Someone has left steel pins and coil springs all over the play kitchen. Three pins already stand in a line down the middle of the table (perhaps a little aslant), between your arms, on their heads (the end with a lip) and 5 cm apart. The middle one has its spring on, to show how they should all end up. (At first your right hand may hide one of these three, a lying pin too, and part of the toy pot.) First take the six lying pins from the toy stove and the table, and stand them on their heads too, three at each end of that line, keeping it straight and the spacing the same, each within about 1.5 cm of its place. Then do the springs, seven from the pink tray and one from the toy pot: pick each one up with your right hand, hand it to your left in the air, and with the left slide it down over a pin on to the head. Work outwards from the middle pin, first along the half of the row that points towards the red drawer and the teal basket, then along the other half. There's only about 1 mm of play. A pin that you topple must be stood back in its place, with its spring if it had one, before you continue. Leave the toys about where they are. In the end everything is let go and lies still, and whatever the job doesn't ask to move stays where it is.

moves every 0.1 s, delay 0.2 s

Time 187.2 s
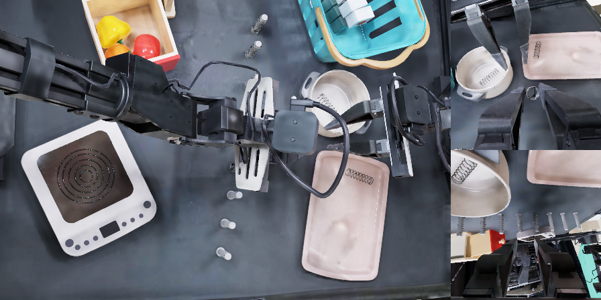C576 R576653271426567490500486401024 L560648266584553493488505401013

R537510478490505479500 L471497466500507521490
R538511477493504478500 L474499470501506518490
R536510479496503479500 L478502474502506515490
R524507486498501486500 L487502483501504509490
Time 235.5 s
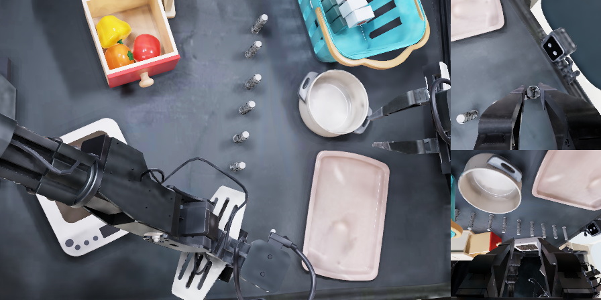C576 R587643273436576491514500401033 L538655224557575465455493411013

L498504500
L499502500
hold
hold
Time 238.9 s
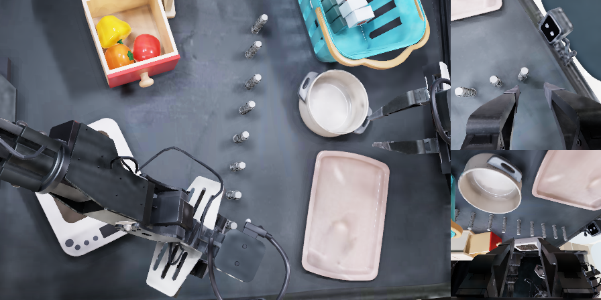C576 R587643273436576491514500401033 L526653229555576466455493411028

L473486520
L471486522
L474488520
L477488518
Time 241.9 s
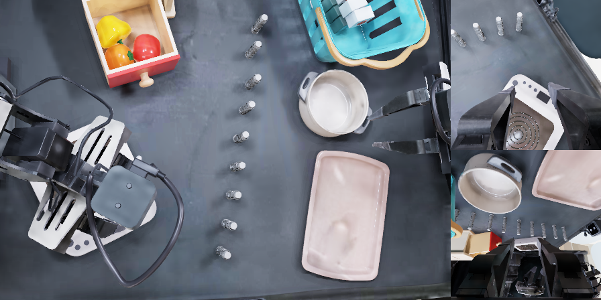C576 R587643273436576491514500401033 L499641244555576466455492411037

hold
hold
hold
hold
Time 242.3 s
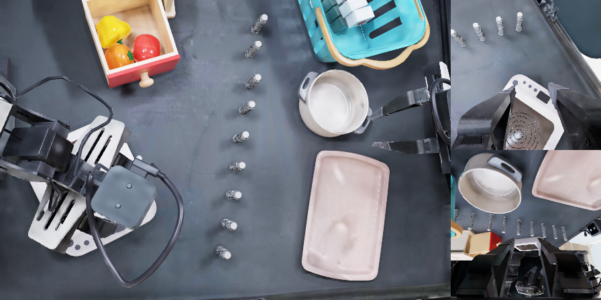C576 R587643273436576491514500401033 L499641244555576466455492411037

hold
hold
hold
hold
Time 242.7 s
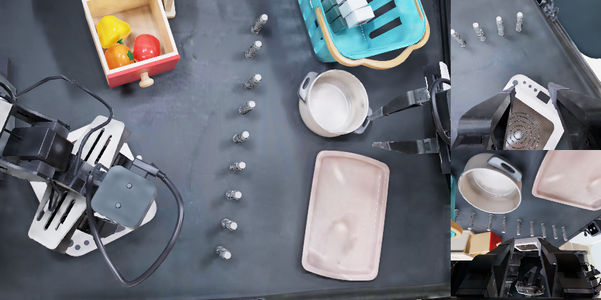C576 R587643273436576491514500401033 L499641244555576466455492411037

done
